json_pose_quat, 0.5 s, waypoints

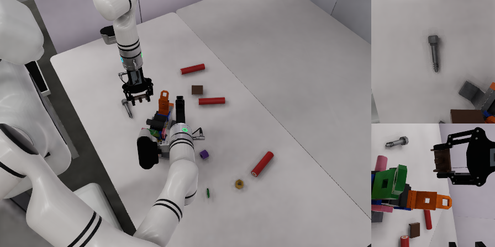R 395 -30 205, 45 82 -35, 17 31 93, 28. L 317 81 158, -1 -10 -99, 98 -21 1, 41. Camera 115 -540 935, 29 50 -82, 86 -51 0
{"right": {"position": [0.395, -0.030, 0.205], "rotation": [0.139, 0.205, 0.797, 0.551], "gripper": 0.028}, "left": {"position": [0.317, 0.081, 0.158], "rotation": [0.036, 0.778, 0.627, -0.038], "gripper": 0.041}}

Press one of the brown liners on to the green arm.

{"right": {"gripper": 0.027}, "left": {"position": [0.305, 0.017, 0.153], "rotation": [0.041, 0.887, 0.451, -0.090], "gripper": 0.029}}
